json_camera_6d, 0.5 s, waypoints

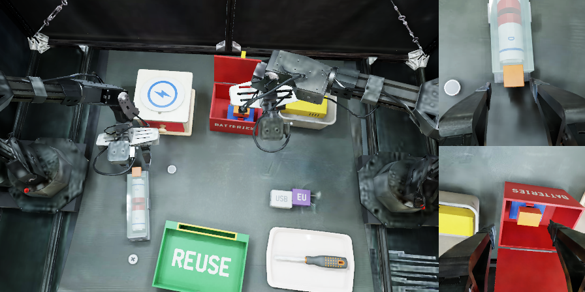R 92 -89 822, -4 27 96, -100 6 -6, 61. L -219 55 899, 5 79 61, -100 9 -4, 44. Camera 923, 1 -30 -95
{"right": {"position": [0.092, -0.089, 0.822], "rotation": [0.075, 0.960, -0.270, -0.996, 0.061, -0.060], "gripper": 0.061}, "left": {"position": [-0.219, 0.055, 0.899], "rotation": [0.083, 0.606, -0.791, -0.995, 0.088, -0.037], "gripper": 0.044}}

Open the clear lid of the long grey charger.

{"right": {"position": [0.111, -0.049, 0.816], "rotation": [0.228, 0.947, -0.226, -0.970, 0.202, -0.133], "gripper": 0.062}, "left": {"position": [-0.221, 0.059, 0.899], "rotation": [0.079, 0.602, -0.794, -0.996, 0.078, -0.040], "gripper": 0.044}}
